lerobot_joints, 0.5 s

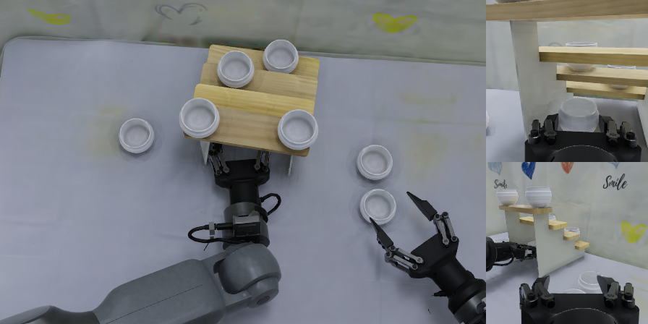R joints 85 -63 -128 92 24 12 -52, 389 -303 97, 77 58 -26, 60 -80 0, 76. L joints 40 -86 42 -66 -36 -11 -68, 538 -44 40, 95 13 -27, 14 -99 0, 60. Camera 118 -74 1355, 26 1 -97, 5 -100 0
{"right_j1.pos": 84.8, "right_j2.pos": -62.6, "right_j3.pos": -127.8, "right_j4.pos": 91.8, "right_j5.pos": 24.2, "right_j6.pos": 11.7, "right_j7.pos": -52.0, "right_grip.pos": 85, "left_j1.pos": 40.0, "left_j2.pos": -85.7, "left_j3.pos": 41.7, "left_j4.pos": -66.5, "left_j5.pos": -36.3, "left_j6.pos": -11.0, "left_j7.pos": -67.9, "left_grip.pos": 67}

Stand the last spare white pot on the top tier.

{"right_j1.pos": 84.8, "right_j2.pos": -62.6, "right_j3.pos": -127.8, "right_j4.pos": 91.8, "right_j5.pos": 24.2, "right_j6.pos": 11.7, "right_j7.pos": -52.0, "right_grip.pos": 86, "left_j1.pos": 45.5, "left_j2.pos": -78.5, "left_j3.pos": 47.2, "left_j4.pos": -77.1, "left_j5.pos": -28.8, "left_j6.pos": -13.5, "left_j7.pos": -71.1, "left_grip.pos": 50}
